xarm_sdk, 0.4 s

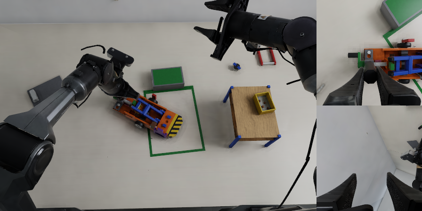R 441 -119 362, 61 67 -42, -78 41 -47, 54. L 390 116 101, 24 -11 -97, -48 -88 -2, 22. Camera 3 3 850, 41 -1 -91, -2 -100 0
right.set_servo_cartesian([440.6, -118.6, 362.0, -131.7, 50.7, -76.8])
right.set_gripper_position(458)
left.set_servo_cartesian([389.9, 115.8, 100.7, -178.9, -15.0, -28.8])
left.set_gripper_position(185)

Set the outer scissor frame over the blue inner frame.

right.set_servo_cartesian([440.6, -118.6, 360.1, -131.7, 50.5, -76.6])
right.set_gripper_position(457)
left.set_servo_cartesian([400.1, 83.0, 100.8, -179.9, -14.9, -46.1])
left.set_gripper_position(0)
